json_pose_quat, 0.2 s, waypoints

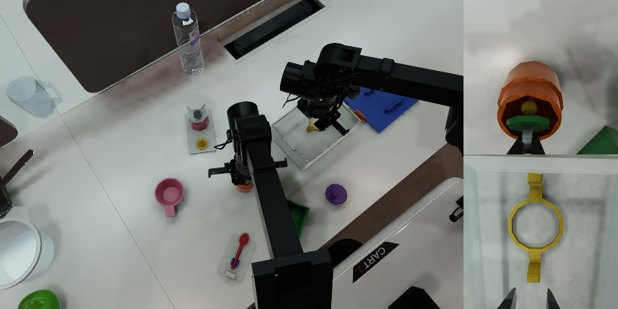R 392 -97 71, 2 -19 -98, -100 -7 -1, 22. L 360 139 70, -2 0 -100, -47 -88 0, 6. Camera 206 291 772, 30 -21 -93, -57 -82 0
{"right": {"position": [0.392, -0.097, 0.071], "rotation": [0.064, 0.727, -0.679, 0.073], "gripper": 0.022}, "left": {"position": [0.360, 0.139, 0.070], "rotation": [0.000, 0.970, -0.245, -0.008], "gripper": 0.006}}

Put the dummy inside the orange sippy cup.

{"right": {"rotation": [0.065, 0.727, -0.679, 0.073], "gripper": 0.020}, "left": {"position": [0.363, 0.137, 0.059], "rotation": [0.001, 0.969, -0.249, -0.002], "gripper": 0.000}}
